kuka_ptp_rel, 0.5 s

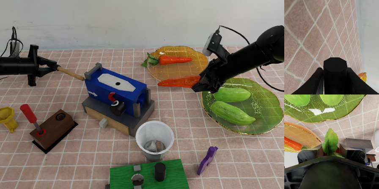R joints 3 118 -90 46 53 -86, 469 -141 109, 28 58 -77, -91 41 -2, 36. L joints 23 154 -138 -65 62 -6, 628 364 70, 64 -59 -49, 43 -26 87, 20. Camera 13 19 529, 70 1 -71, -1 -100 -3

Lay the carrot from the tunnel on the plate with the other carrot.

R: PTP_REL {A1 2.43, A2 12.01, A3 -21.23, A4 -9.78, A5 -1.13, A6 6.14}
R: GRIP(0.0)
L: GRIP(0.0)
